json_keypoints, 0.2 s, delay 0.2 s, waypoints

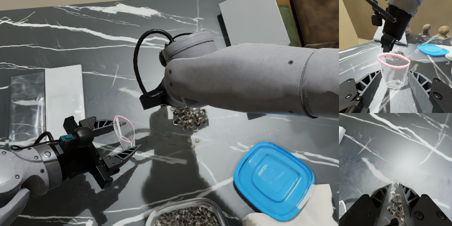R 529 -19 15, 33 10 -94, 29 -96 0, 16. L 441 72 40, 42 -81 -40, -89 -46 0, 51. Camera 82 36 859, 44 -5 -90, -12 -99 0
{"right": {"points": [489.0, -31.3, 127.2, 523.3, -2.0, 14.5, 533.9, -36.8, 14.6]}, "left": {"points": [391.0, 169.4, 88.0, 409.7, 55.3, 40.0, 473.2, 88.0, 40.1]}}

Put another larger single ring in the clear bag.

{"right": {"points": [488.7, -32.9, 126.8, 524.7, -9.9, 14.1, 531.8, -33.1, 14.2]}, "left": {"points": [391.4, 169.5, 87.7, 413.2, 56.9, 39.8, 470.6, 86.5, 39.9]}}
